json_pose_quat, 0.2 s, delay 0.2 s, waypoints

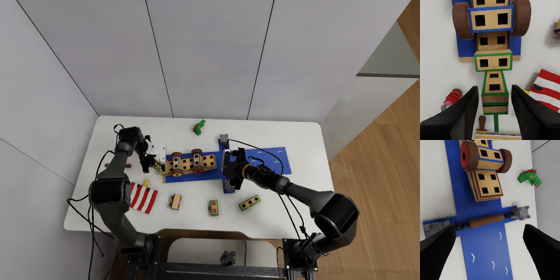R 315 -32 151, 49 42 -76, 86 -9 50, 87. L 344 300 127, 1 -14 -99, -100 -10 0, 41. Camera -82 42 1089, 48 1 -88, 2 -100 0
{"right": {"position": [0.315, -0.032, 0.151], "rotation": [0.031, 0.654, 0.673, 0.344], "gripper": 0.087}, "left": {"position": [0.344, 0.300, 0.127], "rotation": [0.048, 0.738, -0.671, 0.052], "gripper": 0.041}}

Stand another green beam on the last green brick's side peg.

{"right": {"position": [0.206, 0.001, 0.096], "rotation": [-0.065, 0.669, 0.728, 0.139]}, "left": {"position": [0.344, 0.301, 0.128], "rotation": [0.051, 0.741, -0.668, 0.051], "gripper": 0.042}}
